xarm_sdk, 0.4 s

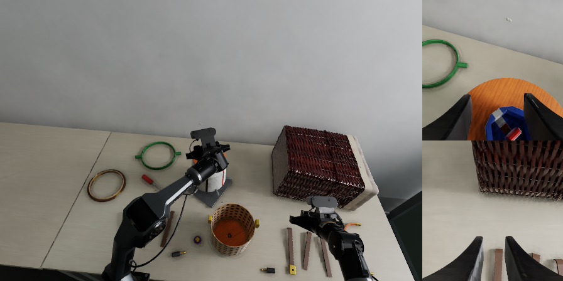R 233 -298 214, 67 3 -74, -2 -100 -5, 18. L 455 75 271, 75 21 -63, 31 -95 5, 46. Camera -111 36 962, 66 2 -75, 6 -100 3
right.set_servo_cartesian([233.3, -298.4, 214.3, -176.2, -41.8, -3.4])
right.set_gripper_position(154)
left.set_servo_cartesian([454.7, 75.2, 270.9, 175.2, -50.7, 22.1])
left.set_gripper_position(394)

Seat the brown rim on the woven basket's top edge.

right.set_gripper_position(146)
left.set_servo_cartesian([476.4, 129.7, 269.7, 170.4, -43.0, 22.1])
left.set_gripper_position(328)
